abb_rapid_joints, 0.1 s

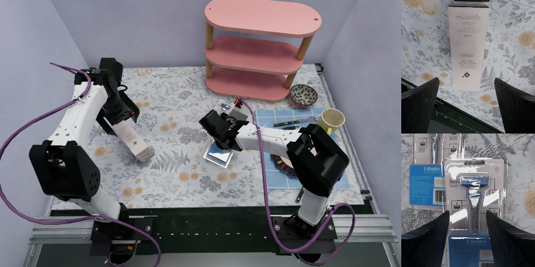R joints 47 106 66 -23 41 67, 343 -63 58, 72 -20 -66, -43 -88 -19, 49. L joints -2 95 89 -73 -12 -43, 312 303 169, 20 19 -96, 67 -74 -1, 74. Camera -128 24 852, 51 1 -86, 0 -100 -2
T_ROB_R: MoveAbsJ [47.2,106.2,66.5,-23.2,41.0,67.4], vmax, fine, tool0;
T_ROB_R: g_MoveTo 49.0;
T_ROB_L: MoveAbsJ [-2.3,94.8,89.0,-73.4,-11.5,-43.2], vmax, fine, tool0;
T_ROB_L: g_MoveTo 74.4;

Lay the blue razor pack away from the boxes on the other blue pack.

T_ROB_R: MoveAbsJ [47.2,108.6,64.5,-21.5,40.1,66.6], vmax, fine, tool0;
T_ROB_R: g_MoveTo 50.4;
T_ROB_L: g_MoveTo 74.2;
